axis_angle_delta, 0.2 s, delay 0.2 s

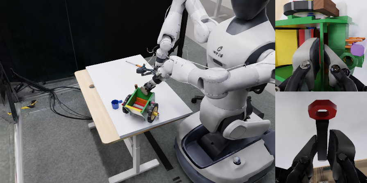R 232 -423 87, 21 -6 -98, 44 90 3, 15. L 428 -213 148, 56 -30 -77, -74 -59 -31, 4. Camera 880 695 971, -32 -71 -63, -91 41 0

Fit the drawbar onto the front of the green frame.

right position: 1.4 3.1 1.3; rotation: -0.02 -0.06 1.00 17.8; gripper: 0.0
left position: 0.0 0.0 0.0; rotation: -0.21 -0.44 -0.87 0.1; gripper: 0.0
